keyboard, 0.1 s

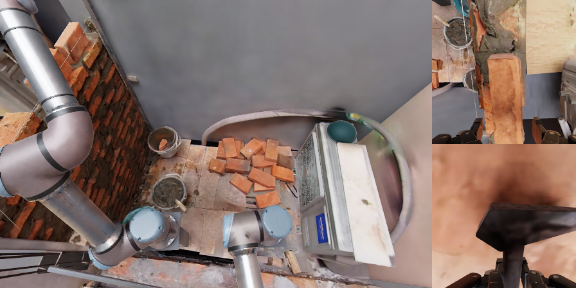R 51 1440 -501, -45 89 -10, 20 -1 -98, 24. L -694 496 648, 0 97 25, -99 -3 14, 66. Camera 1615, -1 87 49, 100 1 0

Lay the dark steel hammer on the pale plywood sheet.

R> x23 L> x1
